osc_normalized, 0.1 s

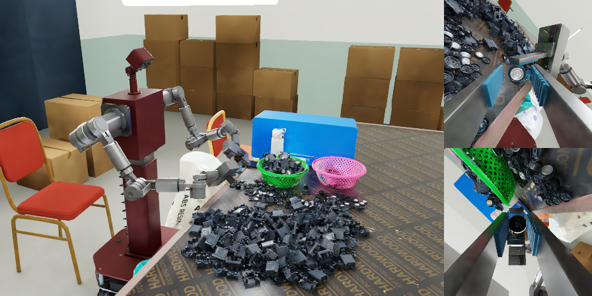R 505 32 111, 23 93 -27, -71 -3 -70, 23. L 502 58 116, 32 -91 -27, -63 -42 65, 36. Camera 1034 -1616 863, -32 88 -34, 94 34 0

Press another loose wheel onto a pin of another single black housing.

[0.000, 0.000, 0.000, 0.000, 0.000, 0.000, 1.00, 0.004, -0.006, -0.002, 0.000, 0.000, 0.000, 0.02]
